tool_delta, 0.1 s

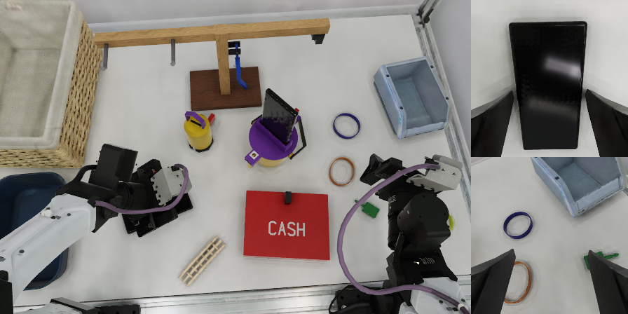R 329 708 226, 26 24 94, 94 15 -30, 80. L -188 793 164, 46 87 18, 37 -1 -93, 80. Camera 811, -1 94 33, 100 1 0

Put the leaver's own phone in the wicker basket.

R500500500 L499499500501500500500
